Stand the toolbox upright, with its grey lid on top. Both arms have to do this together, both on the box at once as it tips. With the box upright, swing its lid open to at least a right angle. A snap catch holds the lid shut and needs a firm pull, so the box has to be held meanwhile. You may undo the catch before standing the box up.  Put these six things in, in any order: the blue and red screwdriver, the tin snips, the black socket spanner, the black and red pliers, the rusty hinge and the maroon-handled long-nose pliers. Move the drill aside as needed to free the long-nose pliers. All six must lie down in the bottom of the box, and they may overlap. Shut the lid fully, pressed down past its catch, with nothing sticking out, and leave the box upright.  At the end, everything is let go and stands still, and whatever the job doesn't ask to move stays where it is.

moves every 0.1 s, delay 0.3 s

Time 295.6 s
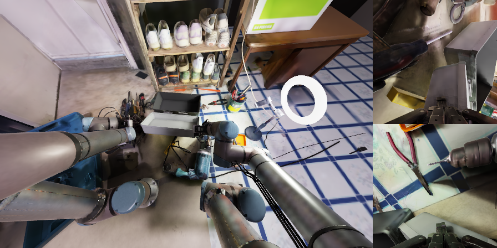C562 R517667326469585543453526416000 L422668338569562537535427559000

R497501499 L502501499
R497500499
R497500499
R497500500
R497500500
R497500500
R497500500
R497500500
R497500500
R497500500
R501497502 L499498502
R505494504 L496496504
R508490506499499501518 L494492507499500500514
R511486508500499500518 L491488510500500500512
R513484508500500500518 L489485512500500500512
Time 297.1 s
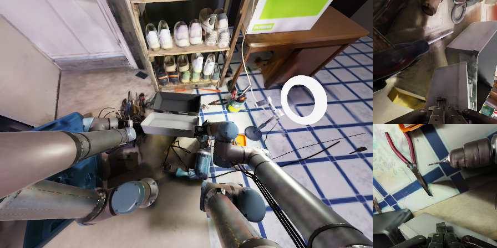C562 R517667326469585543453526416000 L422669338570562536534427559000

R512485507500500500518 L490485512500500500512
R512484507500500500532 L490484512500500500520
R512484507500500500521 L490482512500500500517
R512483508500500500521 L490481512500500500518
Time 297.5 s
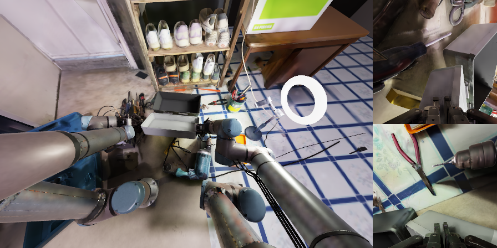C562 R519665328468585543454525415012 L421667339570562536534427560011

R510485507500500500521 L491482511501500500518
R510485507500500500535 L491482511501500500524
R510484507500500500521 L490481512501500500518
R511483508500500500521 L490480512500500500518
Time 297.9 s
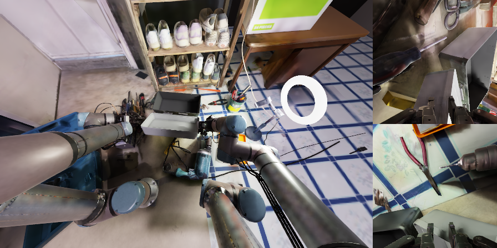C562 R522661329468585543453526415032 L418663342570562536534428560027

R509485507500500500521 L491482511500500500518
R507489505500500500513 L493486508500500500506
R504493503 L495491506
R502496502 L497494503
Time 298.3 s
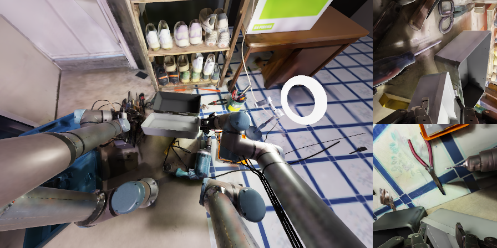C562 R524657331468585543453526415053 L416659345570562536534427560045

R501498501 L498496502
L499497502
L499497501
L500498501
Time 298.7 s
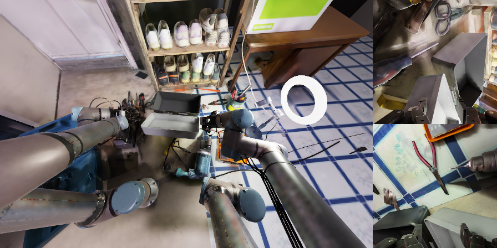C562 R526655332469585543453526415060 L415657346570562535534428560048

hold
hold
hold
hold
